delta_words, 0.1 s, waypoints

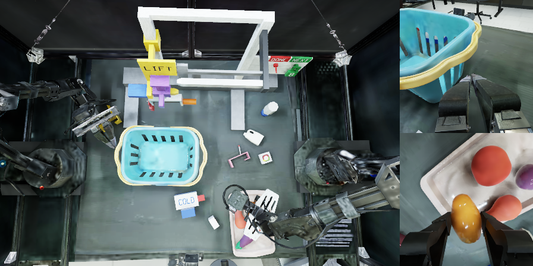R 208 828 -138, -6 100 5, -51 2 -86, 36. L -261 799 79, 50 22 -84, -86 0 -51, 0. Camera 899, 3 99 14, 100 -3 0

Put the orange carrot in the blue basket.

R left 90 up 70 away 11 tipnear 1 tipleft 1 close 36 L near 1 cw 1
